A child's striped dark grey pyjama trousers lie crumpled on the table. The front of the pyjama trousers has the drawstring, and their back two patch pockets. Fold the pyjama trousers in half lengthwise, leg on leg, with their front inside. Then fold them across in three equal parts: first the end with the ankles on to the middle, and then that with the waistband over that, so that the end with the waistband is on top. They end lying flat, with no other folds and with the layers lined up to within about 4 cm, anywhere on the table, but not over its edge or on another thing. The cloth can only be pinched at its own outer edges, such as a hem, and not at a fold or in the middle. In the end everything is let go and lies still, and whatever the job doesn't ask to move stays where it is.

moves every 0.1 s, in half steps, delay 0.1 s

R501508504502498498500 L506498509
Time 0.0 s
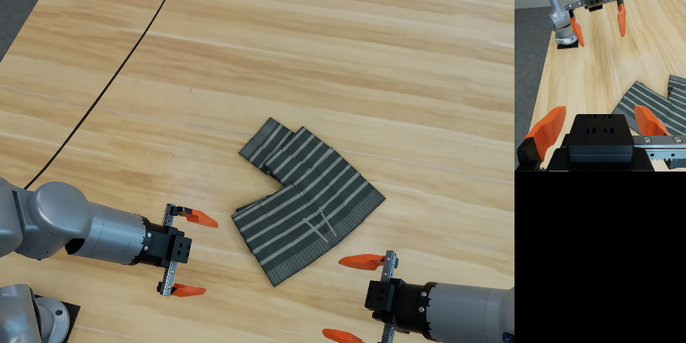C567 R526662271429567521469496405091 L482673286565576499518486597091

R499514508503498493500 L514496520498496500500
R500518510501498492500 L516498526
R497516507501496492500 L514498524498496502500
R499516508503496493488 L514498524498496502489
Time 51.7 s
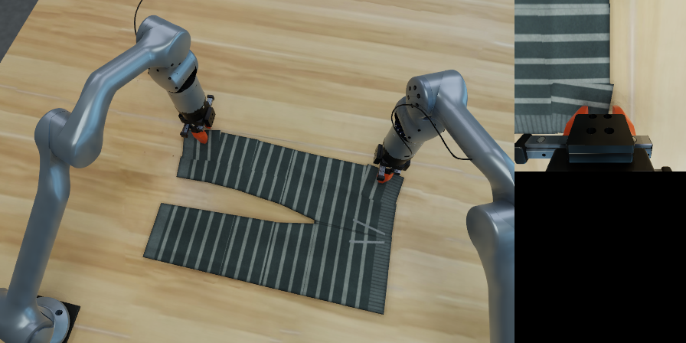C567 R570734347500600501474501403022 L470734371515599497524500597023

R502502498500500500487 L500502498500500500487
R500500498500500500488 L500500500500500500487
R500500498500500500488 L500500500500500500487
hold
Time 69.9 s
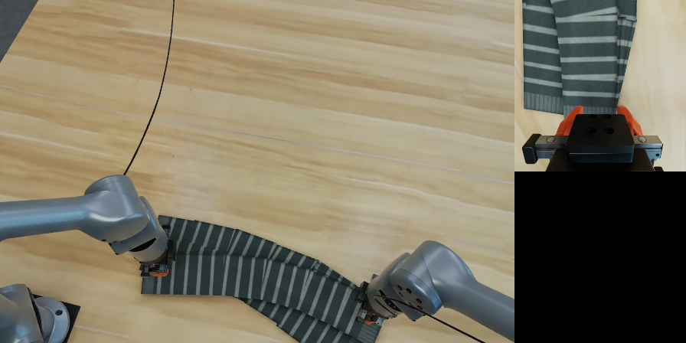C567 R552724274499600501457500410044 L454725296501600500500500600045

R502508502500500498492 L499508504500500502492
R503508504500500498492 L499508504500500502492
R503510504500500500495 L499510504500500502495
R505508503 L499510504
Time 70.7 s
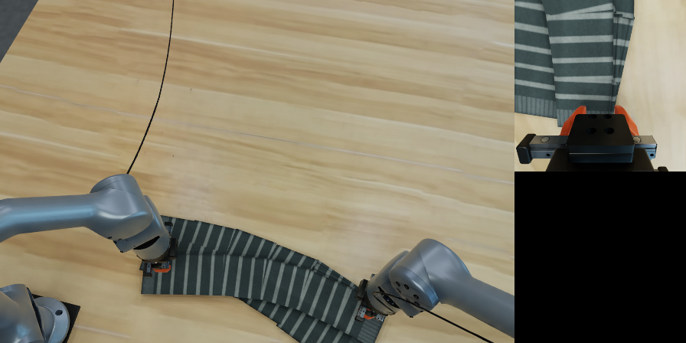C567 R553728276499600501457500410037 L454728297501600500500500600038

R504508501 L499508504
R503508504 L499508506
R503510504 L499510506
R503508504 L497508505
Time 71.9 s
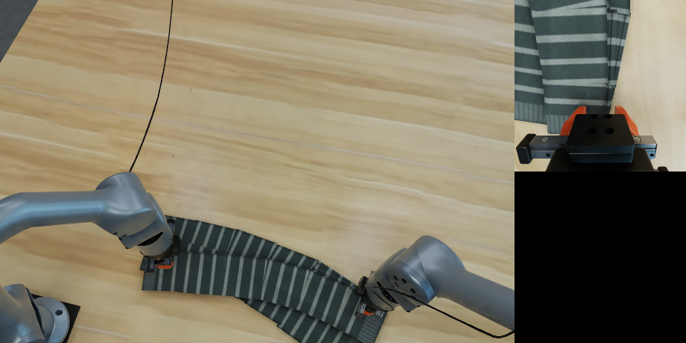C567 R554732278499600500457500410037 L454732300501600500501500600038

L500500500
L498498498
L498498498
hold
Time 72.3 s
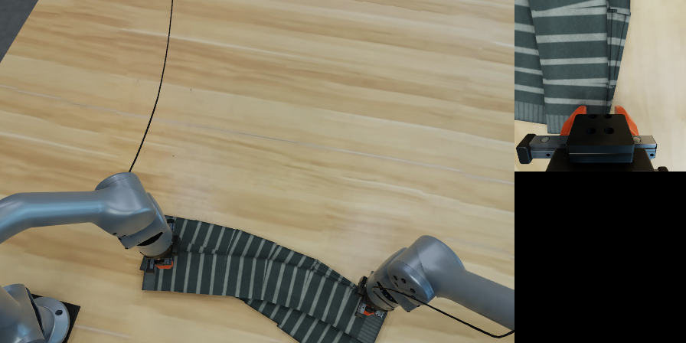C567 R554732278499600500457500410037 L454732300501600500501500600038

R500504502
R503508504
R500500500
R500500500
R500498500
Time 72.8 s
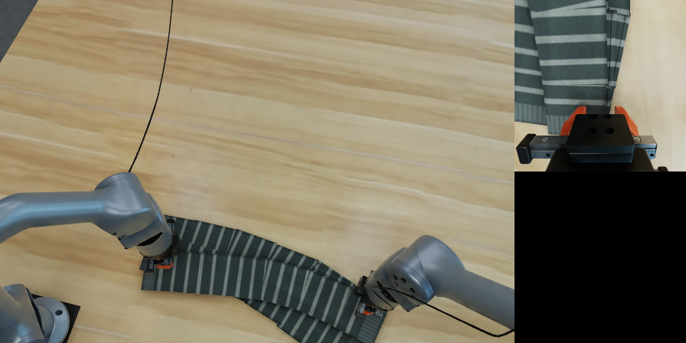C567 R554732278499600500457500410037 L454732300501600500501500600038

R500498500
R502498500
R502494500 L500496500
R500490500 L500492500
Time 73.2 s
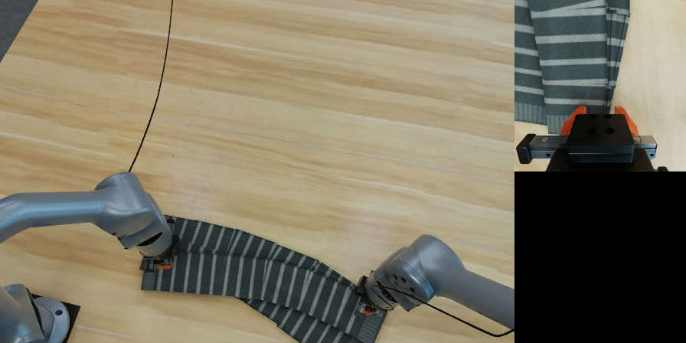C567 R554732278499600500457500410037 L454732300501600500501500600038

R500492500500500500463 L502494502500500500462
R500496500500500500463 L502498502500500500462
R500498500500500500477 L500500500500500500477
R498500500500500500489 L500500500500500500489
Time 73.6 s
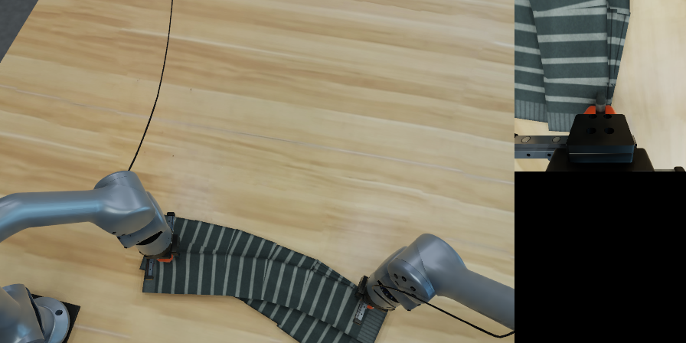C567 R554731278500600500457500410012 L454731300501600500501500600012

R500500500502500500489 L500500500500500500489
R500500500502500500489 L500500500500500500489
hold
hold
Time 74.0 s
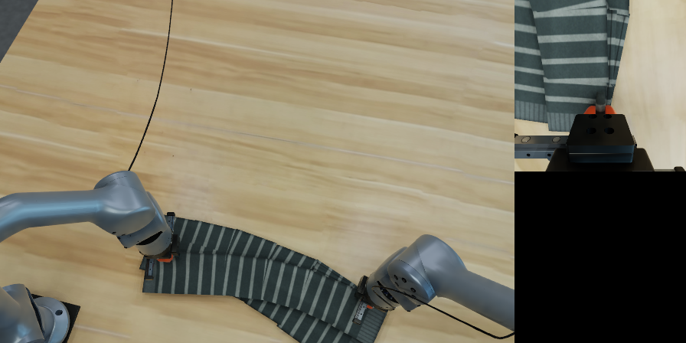C567 R554731278500600500457500410012 L454731300501600500501500600012

hold
hold
R500480500 L500484500502500500490
R500460500 L498470500504500499490
R497430505504500499490 L500446500510500498490
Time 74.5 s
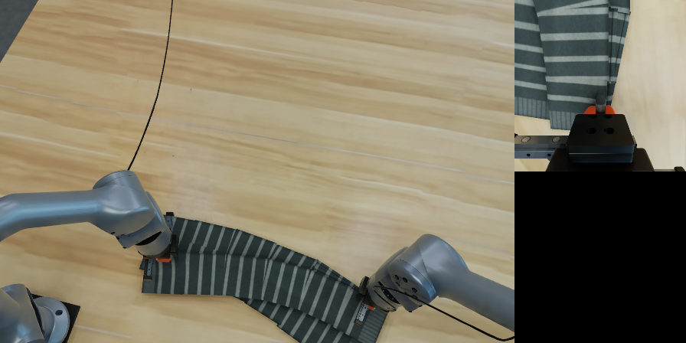C567 R555728277500600500457500410012 L454729300501600500501500600012

R498412502508500499490 L500432500514500500490
R495404509512498498490 L505424503512502498490
R498404511512496498490 L503424508510502498490
R498406523514492498490 L505428519506502497490
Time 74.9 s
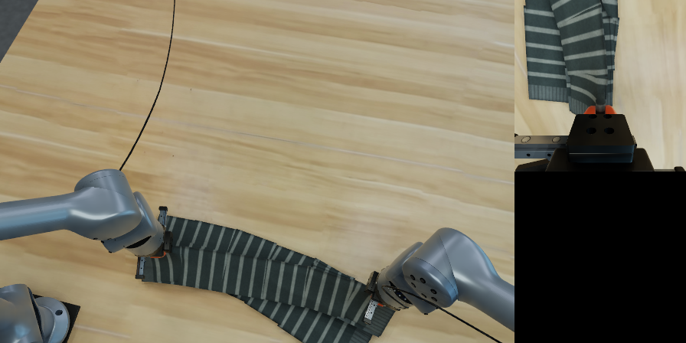C567 R555711278503600505457506410012 L453715300500600508501492600012

R502410534517490495490 L509434529
R501446530511492496490 L509460527502502498490
R499480520506496499490 L507484519
R503496516 L502496514
